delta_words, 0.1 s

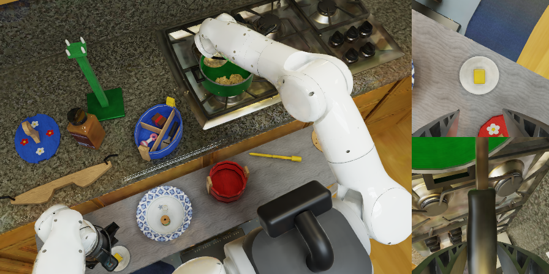R 175 769 777, 50 61 61, -46 -40 79, 23. L -283 937 116, -1 100 -1, -63 -1 -78, 40. Camera 977, 0 89 46, 100 0 0

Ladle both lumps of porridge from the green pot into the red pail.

R left 12 up 36 away 15 tipaway 3 ccw 11 tipright 5 close 12 L right 0 open 1
